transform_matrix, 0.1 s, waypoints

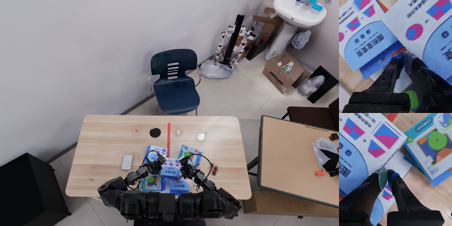R 240 -69 125, 43 37 -82, 58 -81 -6, 0. L 252 68 124, 37 -35 -86, -76 -65 -6, 0. Camera -87 3 1370, 50 1 -86, 1 -100 0
right matrix: 0.692 0.582 0.428 0.240 0.452 -0.811 0.371 -0.069 0.563 -0.063 -0.824 0.125; gripper: 0.000
left matrix: 0.542 -0.755 0.369 0.252 -0.671 -0.653 -0.351 0.068 0.506 -0.058 -0.861 0.124; gripper: 0.000

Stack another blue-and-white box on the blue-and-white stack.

right matrix: 0.676 0.610 0.413 0.180 0.455 -0.787 0.417 -0.100 0.580 -0.094 -0.809 0.115
left matrix: 0.493 -0.812 0.312 0.183 -0.687 -0.584 -0.433 0.007 0.534 -0.001 -0.845 0.114
